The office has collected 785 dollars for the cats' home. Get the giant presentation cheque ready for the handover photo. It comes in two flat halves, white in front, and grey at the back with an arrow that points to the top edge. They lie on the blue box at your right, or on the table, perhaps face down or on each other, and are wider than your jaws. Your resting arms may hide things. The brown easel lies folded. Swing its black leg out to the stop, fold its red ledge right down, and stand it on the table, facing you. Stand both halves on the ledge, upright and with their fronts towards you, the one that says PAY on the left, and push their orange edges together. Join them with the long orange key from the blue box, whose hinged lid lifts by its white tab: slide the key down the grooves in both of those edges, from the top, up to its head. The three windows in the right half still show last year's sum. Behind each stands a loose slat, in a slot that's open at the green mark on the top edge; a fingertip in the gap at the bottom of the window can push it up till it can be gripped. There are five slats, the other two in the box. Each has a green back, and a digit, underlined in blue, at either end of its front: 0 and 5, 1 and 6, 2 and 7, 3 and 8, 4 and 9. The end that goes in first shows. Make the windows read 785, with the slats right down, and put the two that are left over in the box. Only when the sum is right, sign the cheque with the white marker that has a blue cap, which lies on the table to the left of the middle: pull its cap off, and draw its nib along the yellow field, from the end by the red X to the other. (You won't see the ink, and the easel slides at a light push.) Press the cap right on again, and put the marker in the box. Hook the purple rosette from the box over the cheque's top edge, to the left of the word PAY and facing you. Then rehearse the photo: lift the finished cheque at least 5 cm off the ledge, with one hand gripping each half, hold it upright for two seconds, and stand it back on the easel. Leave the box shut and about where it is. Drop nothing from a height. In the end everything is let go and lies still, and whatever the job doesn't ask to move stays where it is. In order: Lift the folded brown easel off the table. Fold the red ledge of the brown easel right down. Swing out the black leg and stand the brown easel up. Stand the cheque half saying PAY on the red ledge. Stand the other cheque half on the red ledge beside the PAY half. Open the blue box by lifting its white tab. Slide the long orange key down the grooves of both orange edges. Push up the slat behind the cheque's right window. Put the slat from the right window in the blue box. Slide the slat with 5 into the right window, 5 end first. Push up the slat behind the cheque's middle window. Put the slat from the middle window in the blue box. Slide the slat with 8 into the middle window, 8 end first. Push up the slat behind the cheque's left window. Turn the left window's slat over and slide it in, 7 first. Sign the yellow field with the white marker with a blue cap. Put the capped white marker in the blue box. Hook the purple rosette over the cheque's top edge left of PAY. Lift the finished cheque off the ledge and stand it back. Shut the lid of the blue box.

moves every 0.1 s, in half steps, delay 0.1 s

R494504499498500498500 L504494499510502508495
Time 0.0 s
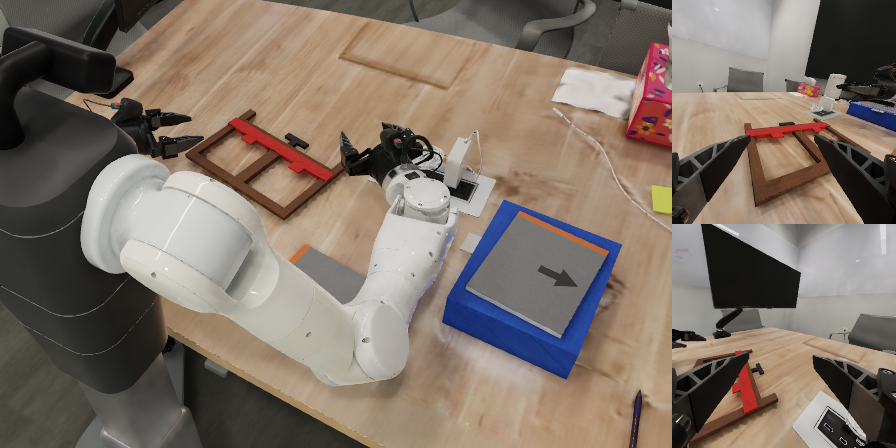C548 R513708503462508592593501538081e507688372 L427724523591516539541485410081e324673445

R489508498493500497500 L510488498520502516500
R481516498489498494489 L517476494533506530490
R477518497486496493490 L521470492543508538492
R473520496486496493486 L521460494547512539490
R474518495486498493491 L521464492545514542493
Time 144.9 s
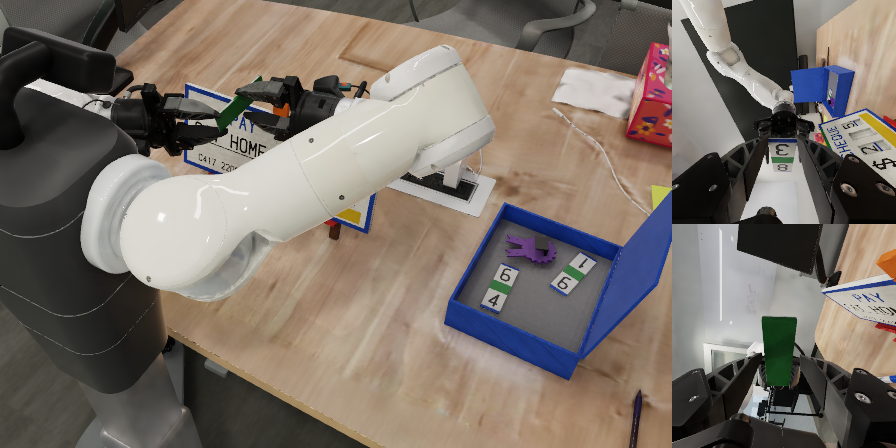C548 R463666467406505533510599514047e525607388 L455666460599492486510599513033e320641460

R592500473506508489500
R617504465514514479500
R613504474524520466500e517498396 L507496503493498504490
R595508484528524457500e510498392 L512492508484494510490
R583502489529522453500 L524478515469488517490
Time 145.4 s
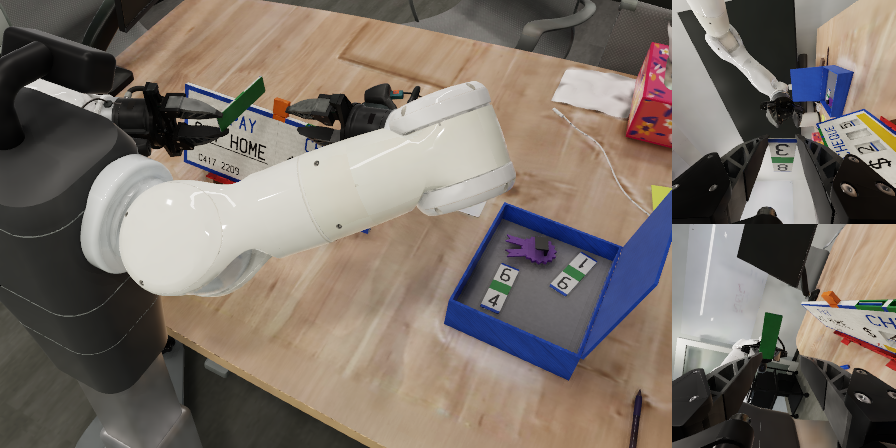C548 R487669460414522546536590525047e528607372 L457667461599495489505600507033e320640461

R579506488527518452500 L532470524458484523490
R576508492524514450500 L535464521456482524490
R576512494522514448500 L537464521455480522490
R575514497521510446500 L538466517455478518490
R571518497520508447500 L540468514457476517490
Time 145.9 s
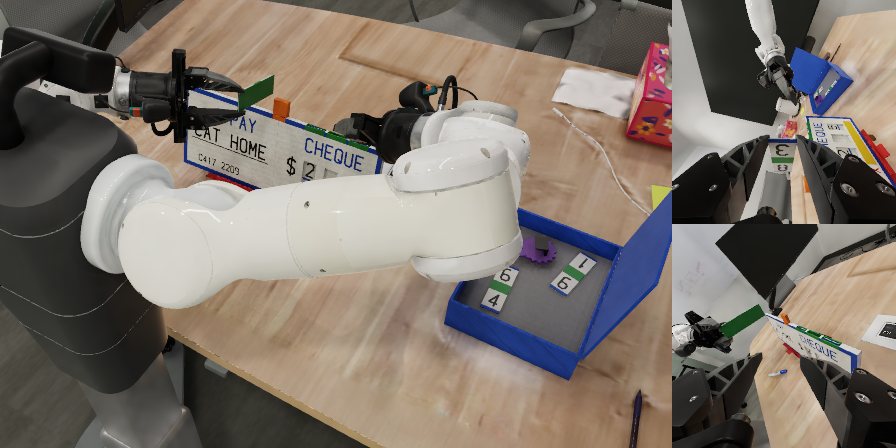C548 R508674458438547562576556533047e526605354 L465661470598517508487592462033e324639465

R572524501515506446500 L543472511456474515490
R570528504513506444500e490498473 L545472511458474513490
R564528503510504449500e492496483 L547478509457472511490
R552522503507502456500 L548478513459470511490
R539520502501500465500 L549484508461468508490e606536549
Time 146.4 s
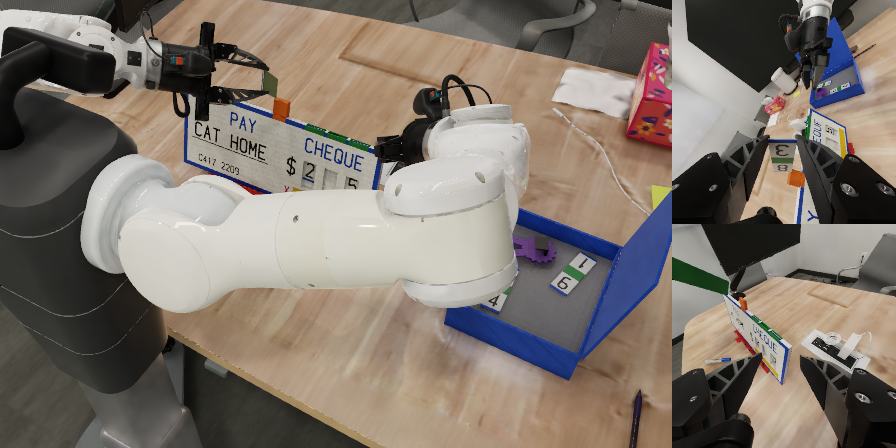C548 R526682459469564570594510533047e524604348 L474658477589538525493566425033e340642476

R525514501499498476500 L551484510460466506490e617546541
R512508500500500490500 L554496503458464505490
L554496505460462502490
L556500503462460502490
L555498509464456501490e615464515
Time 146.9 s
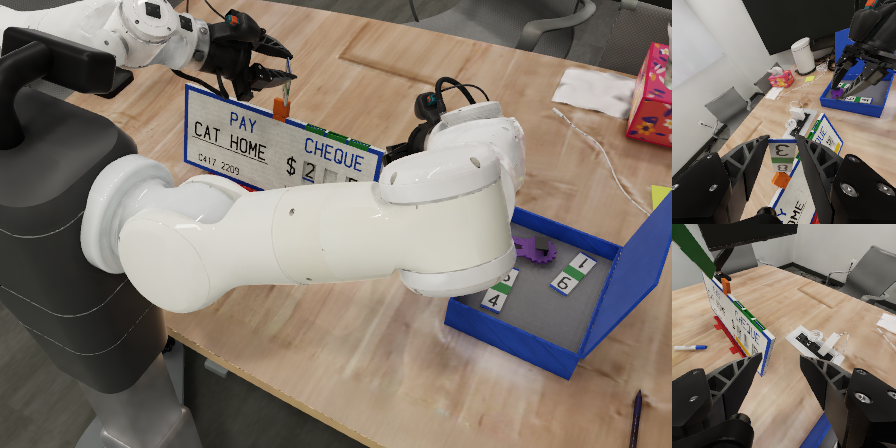C548 R529684459475567570594500534047e523602349 L483657483574554541523537410033e367647484

L557498509463452500490e608436510
L553492518471452500490
L554496515475452497490
L555508509475452497490e596452482
L555514507477450497490e587422478
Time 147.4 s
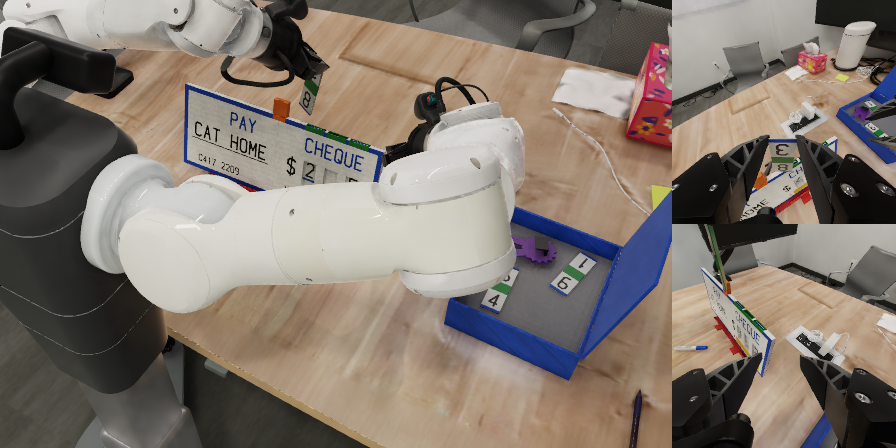C548 R529684459475567570594500534047e523602349 L495661488552568552563510423033e392637483

L552504516481448496490
L548504513487452495490
L544514507489456494490e573444458
L526516499495478497490
L512512491
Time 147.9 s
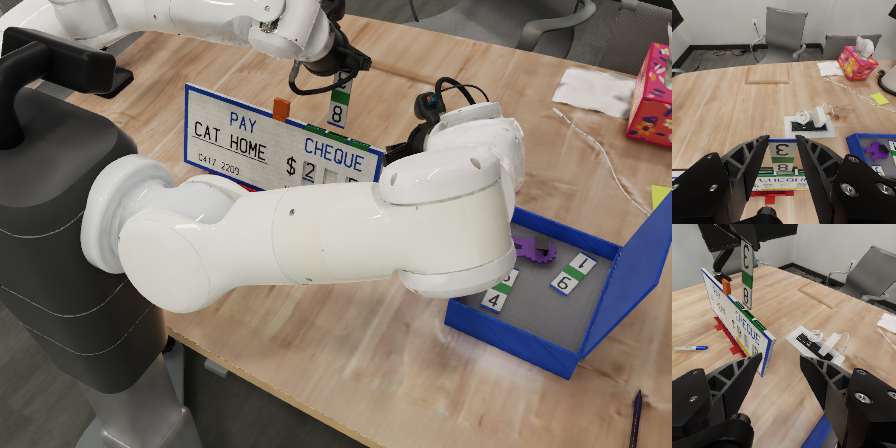C548 R529684459475567570594500534047e523602349 L505665492532574559588499453033e409624477

L503510493
L501506494e501482496
L501500496e501480496
L502492502
L502496500
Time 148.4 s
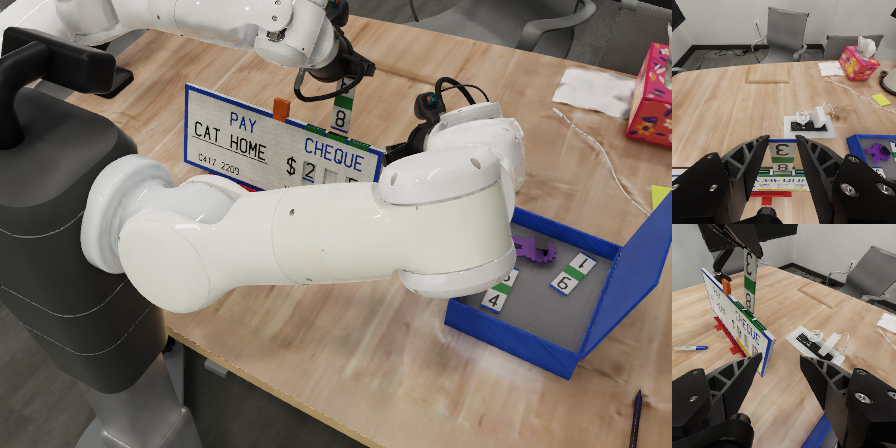C548 R529684459475567570594500534047e523602349 L505666491533573560588499453033e410621476

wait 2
L502502498
L499506496
L499512496e501474494
L497514496e500464492
L496500503502498502490
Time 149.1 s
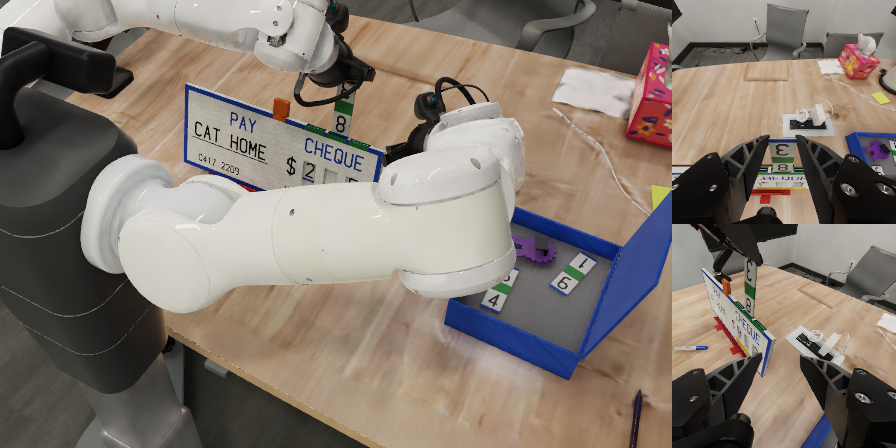C548 R529684459475567570594500534047e523602349 L505669490533574559588499453033e410619475

L498504498
L499510494
L499510494e500466490
L501512494e501458485
L502500500
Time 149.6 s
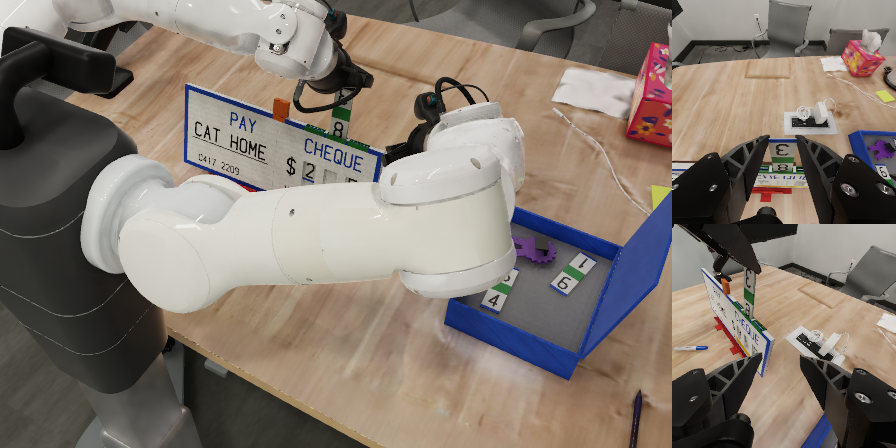C548 R529684459475567570594500534047e523602349 L504672490531574559589499454033e410614474

L501502496
L501504496
L501502496e501486494
Le501486494
L502496500
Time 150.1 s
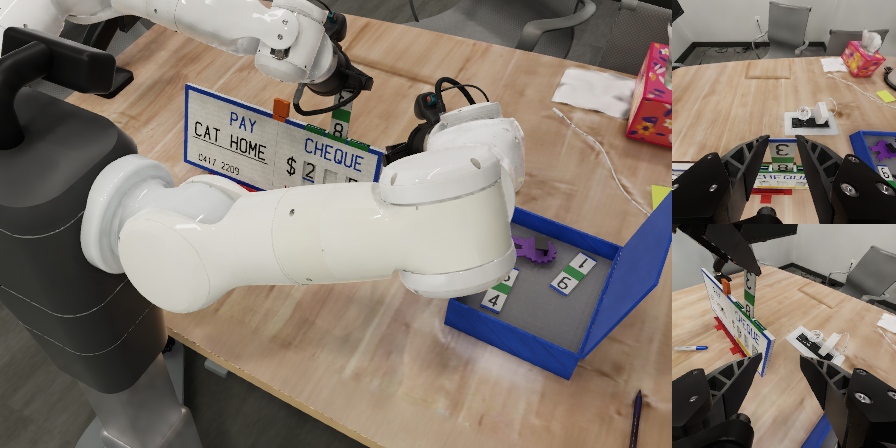C548 R529684459475567570594500534047e523602349 L504672490532574560589500454033e410611473

hold
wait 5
L499510496
L496522493
L495540487
L492552483e505504497
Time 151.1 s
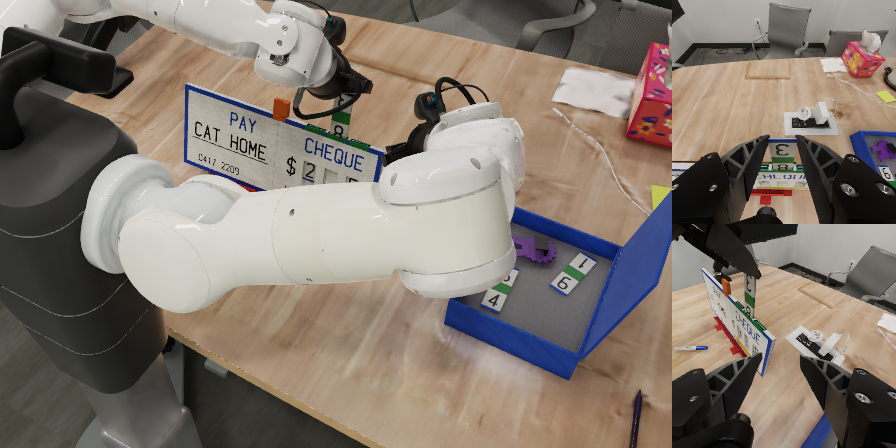C548 R529684459475567570594500534047e523602349 L503676489532573560589499454033e410612473

L492558481e507504496
L492552483
L494548483
L492548483
L495536487
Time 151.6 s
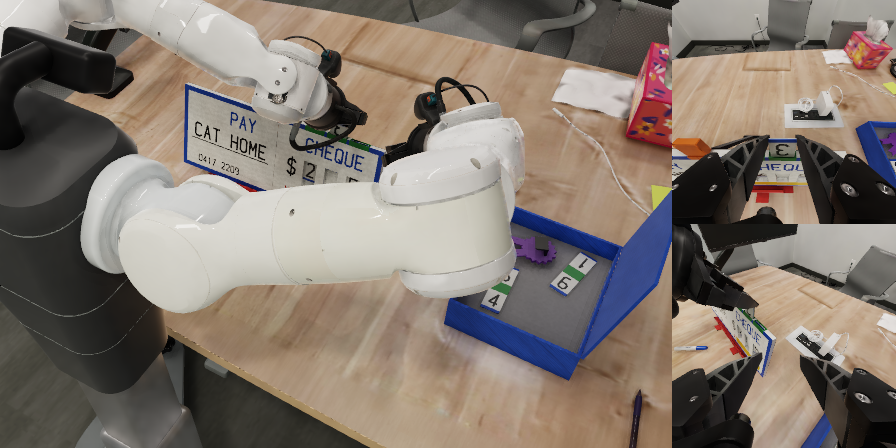C548 R529684459475567570594500534047e523602349 L502688485532573560589499454033e412614472

L496528491
L499514494e505494495
L499508496e503490495
hold
hold
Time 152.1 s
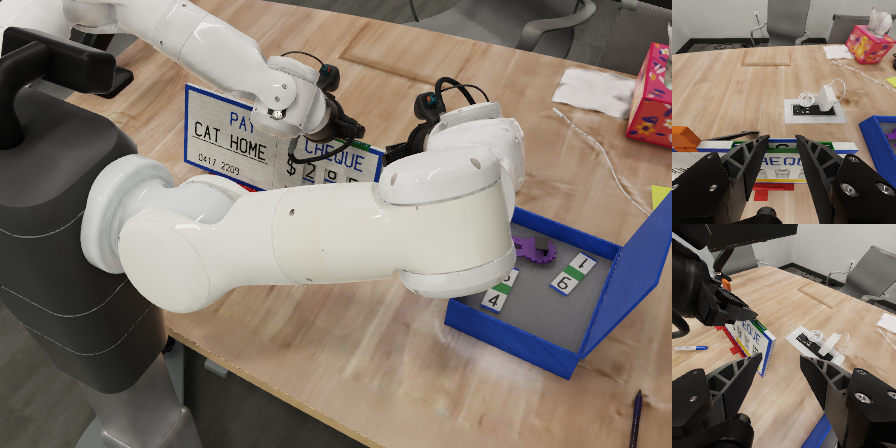C548 R529684459475567570594500534047e523602349 L501692484532574560588500453033e413615472

hold
hold
L500500500500500500514
L500500500500500500512
L500500500500500500510
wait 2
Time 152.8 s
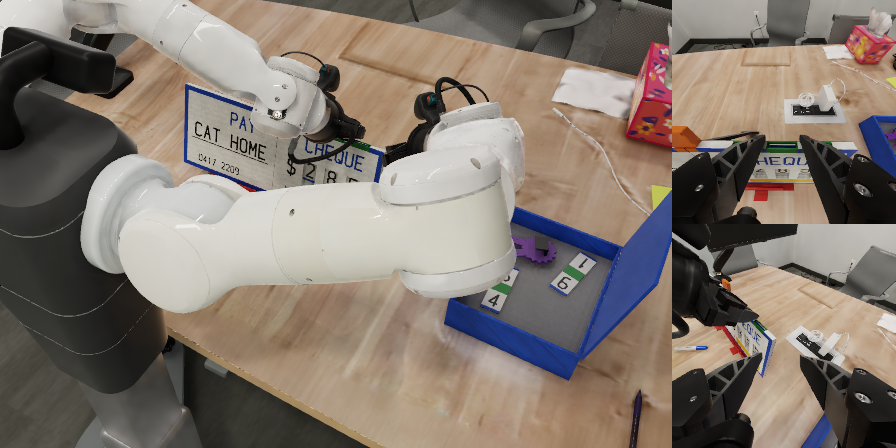C548 R529684459475567570594500534047e523602349 L501692484532574560588500453044e413614472

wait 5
L493480487
L485462477
L465488469510508488482
L442524469519516476482
L426564468523520475477
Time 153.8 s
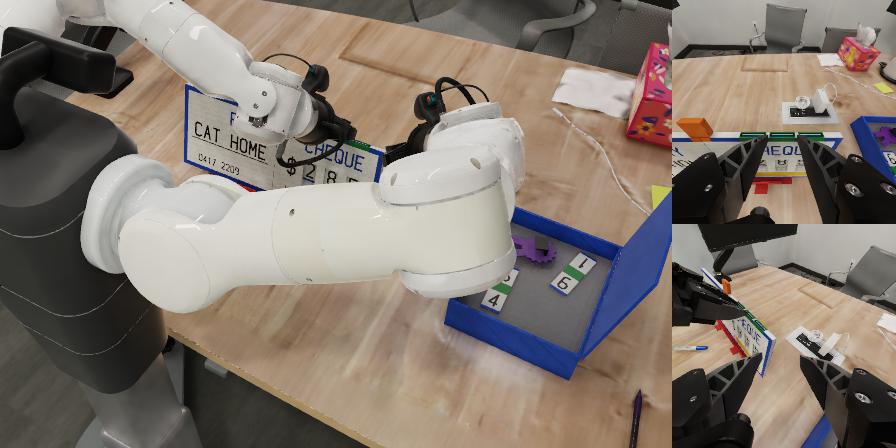C548 R529684459475567570594500534047e523602349 L495690478542566563585495448027e412613472

L429574472523520475486e504510501
R498498502 L444588475525522474485e538532486
R495496503500504498500 L461592478529524472491
R460482525494526499500 L474592481526522476491
R425464544488544500500 L485592485522520479500
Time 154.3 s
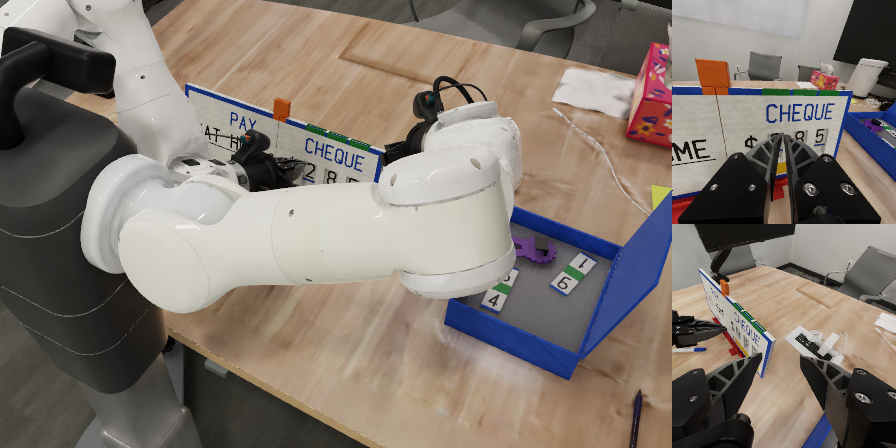C548 R528683461483568571597501523047e522599351 L485707474569533565571489430000e412624474

R399458554487544499500 L487576495515512483500e417678542
R397470556489546498500 L482568502510504488500e410652531
R389496556491546498500 L471550516499492496500
R383512557493544497500 L483524508
R388528550493540497500 L496502503e465528507
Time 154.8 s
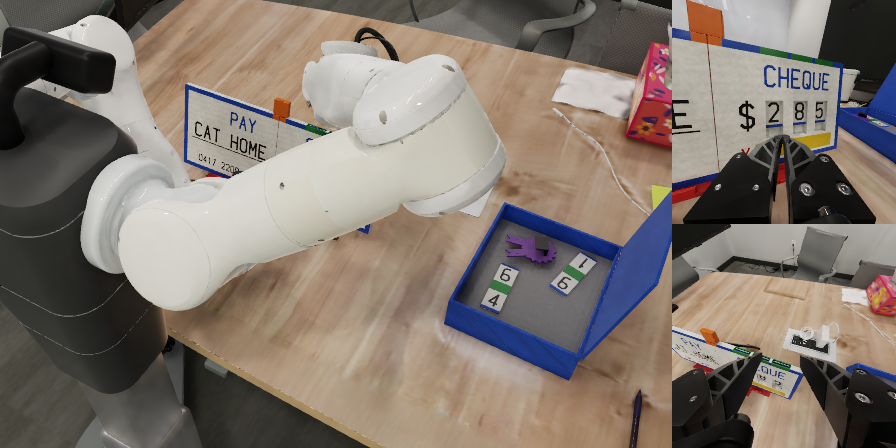C548 R505676476517573567596502473047e518590369 L483719473575521562565489425000e402650478

R398532548495534495500 L498500502e457536507
R424526536495524497500 L489508508
R443518528498516498500e479520584 L493506506
R473508516500508498500e498522541 Le478518501
R483508506 Le478518501
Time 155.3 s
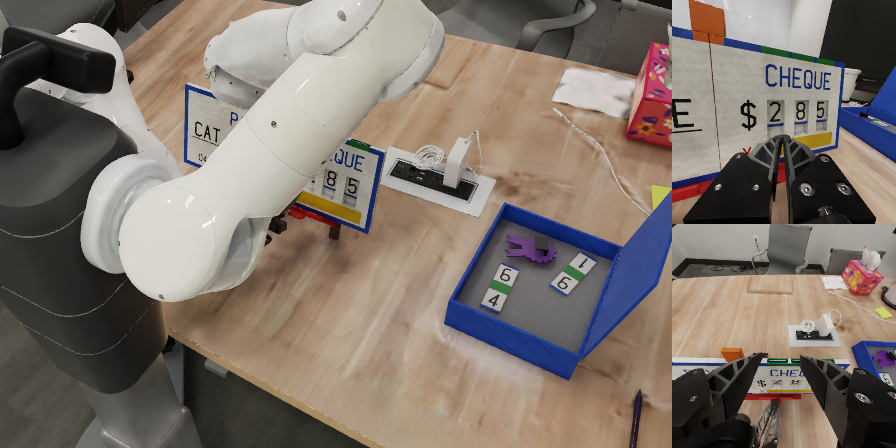C548 R489680484532574560588499453047e509586396 L484718473576520562565489425000e397654479

R496502503 L493506506
L496502503
L498500502
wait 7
R504504499 L504504511
R506506499 L511506522
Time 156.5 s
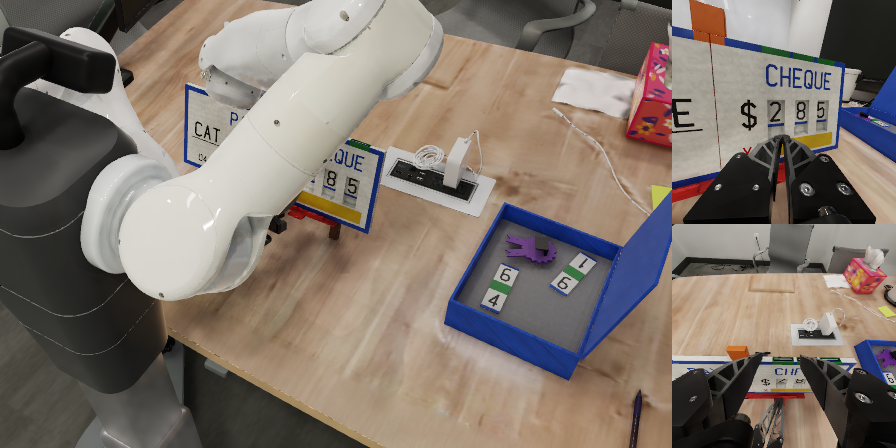C548 R489681484532573560588499453047e510588398 L484719474575521562565489425000e393657479

R508512500 L515508534e467526499
R511516502e522526499 L518508537e461534498
R509516506e523528503 L503512534
R506518507 L501500522
R506514509 L505478513
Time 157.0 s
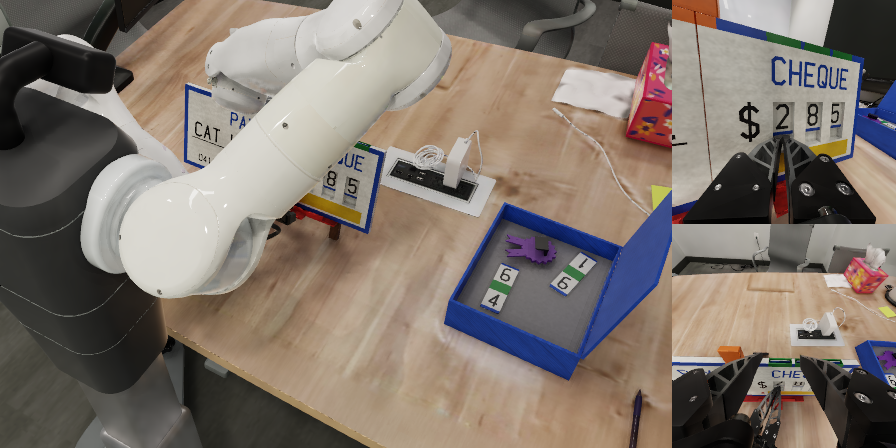C548 R490684485532573560588499453047e512591399 L487720481575521563566488425000e389659479

R506514509 L504468511e481498506
R504510507 L506474507e478504503
R503510505 L500484508
R503510505e511516502 L499486504
R505510505e511516502 L503480504
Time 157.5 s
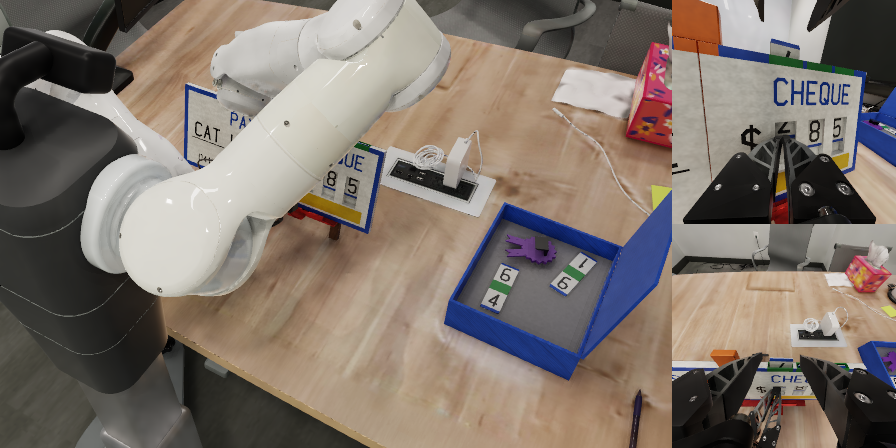C548 R491687487532573560588499453047e512594401 L488714483575521563566489425000e386658481

R503508505 L503482504
R503504505 L503484504e490504500
R503508505 L500492502e487510499
R504512507 L498502500
R503510505 L498506498
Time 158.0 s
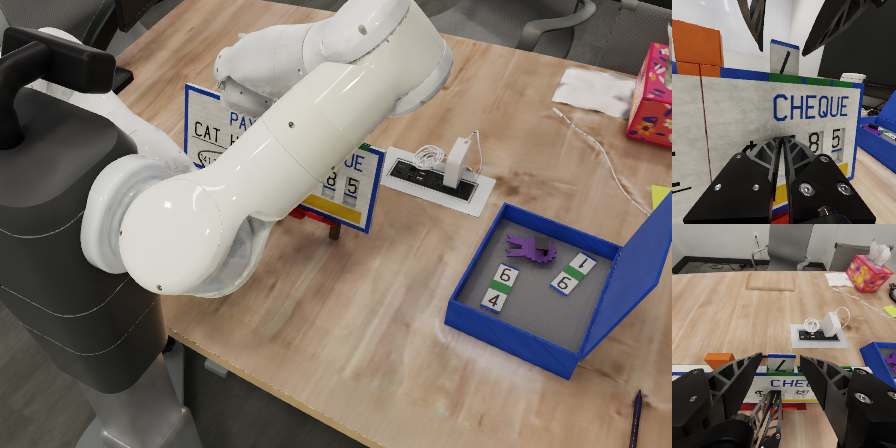C548 R492688489532574560588499453047e513595402 L488712483575521563566489425000e384658481

R502504502500500502460
R500502500500500502460
R502500500500500500467
R502500500500500500468
R502500500500500500468
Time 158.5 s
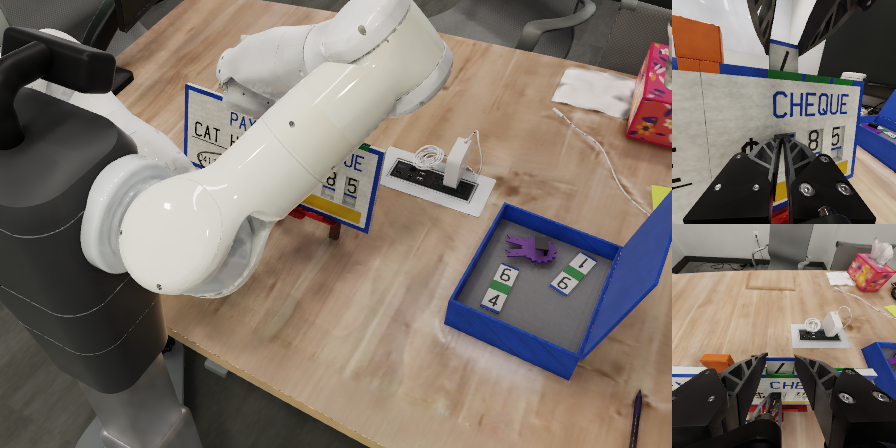C548 R492689489532574560589499453033e513595402 L488712483575521563566489425000e384658481

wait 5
R503486504 L496498489
R506472507 L490498480
R508446517 L472486471487498488500
R509430523 L455474471477494476500e442522496
R512420526 L445464491465492469500e411522494
